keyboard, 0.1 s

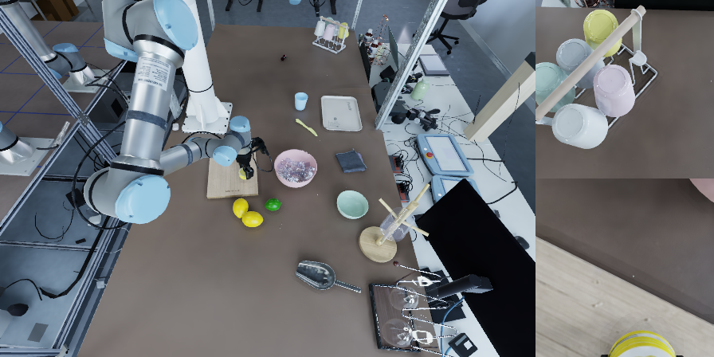R -107 948 699, 0 100 -1, 50 0 -87, 59. L 343 746 1933, 25 97 7, 0 7 -100, 88. Camera 1002, 0 82 58, 100 0 0

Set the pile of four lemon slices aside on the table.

R> d12 r11 w13 x14
